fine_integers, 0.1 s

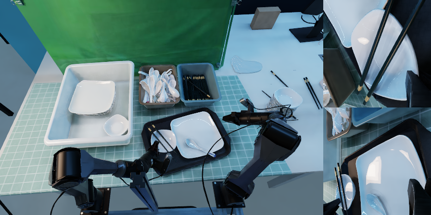R 318 -338 111, 40 68 -62, 2 -68 -73, 14. L 185 16 69, 60 -31 -74, -63 39 -67, 2. Camera -133 -17 926, 55 0 -83, -4 -100 -3
31822,-33796,11138,-22784,1826,-4814,1381,18511,1592,6903,-12947,22618,-8479,210

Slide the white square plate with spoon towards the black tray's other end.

31901,-34895,11201,-23155,2621,-5092,1409,18523,1817,6513,-13054,22674,-8440,0
